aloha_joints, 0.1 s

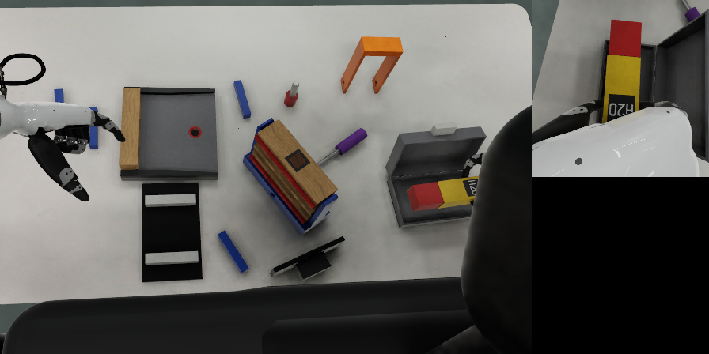R joints 43 -66 -8 95 -89 -21 2, 328 -314 72, -3 51 -86, 98 19 8, 39, tips -36 115 223, -30 171 204, -40 120 159, -60 125 150, -80 130 142. L joints -51 69 -20 -79 86 -37 -35, 318 287 177, -45 -68 -57, 89 -38 -25, 93, tips 34 83 226, 22 197 199, 41 123 159, 61 128 151, 82 134 144. Camera 5 181 879, 39 -16 -91, -6 -99 14
[-0.885, 1.200, -0.348, -1.385, 1.495, -0.646, -0.619, 1.00, 0.034, 0.083, 0.226, 0.022, 0.197, 0.199, 0.041, 0.123, 0.159, 0.061, 0.128, 0.151, 0.082, 0.134, 0.144, 0.745, -1.145, -0.143, 1.662, -1.560, -0.368, 0.032, 0.41, -0.036, 0.115, 0.223, -0.030, 0.171, 0.204, -0.040, 0.120, 0.159, -0.060, 0.125, 0.150, -0.080, 0.130, 0.142]

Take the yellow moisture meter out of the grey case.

[-0.885, 1.200, -0.348, -1.385, 1.495, -0.646, -0.619, 1.00, 0.034, 0.083, 0.226, 0.022, 0.197, 0.199, 0.041, 0.123, 0.159, 0.061, 0.128, 0.151, 0.082, 0.134, 0.144, 0.805, -1.259, -0.117, 1.767, -1.542, -0.300, 0.036, 0.00, -0.036, 0.115, 0.223, -0.030, 0.170, 0.204, -0.040, 0.120, 0.159, -0.060, 0.125, 0.150, -0.080, 0.130, 0.142]
